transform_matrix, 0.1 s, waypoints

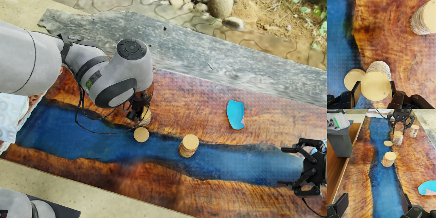R 330 -349 193, -1 78 -63, 100 1 1, 89. L 426 80 77, 0 0 -100, 99 -17 0, 51. Camera 59 -101 978, 40 12 -91, 28 -96 0
right matrix: -0.015 1.000 -0.006 0.330 0.628 0.014 0.778 -0.349 0.778 0.008 -0.628 0.193; gripper: 0.089
left matrix: 0.169 0.986 0.000 0.426 0.986 -0.169 0.001 0.080 0.001 0.000 -1.000 0.077; gripper: 0.051

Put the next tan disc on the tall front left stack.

right matrix: -0.018 1.000 -0.026 0.332 0.637 0.031 0.770 -0.353 0.771 -0.002 -0.637 0.194; gripper: 0.090
left matrix: 0.171 0.985 -0.006 0.426 0.985 -0.171 0.000 0.080 -0.001 -0.006 -1.000 0.076; gripper: 0.041
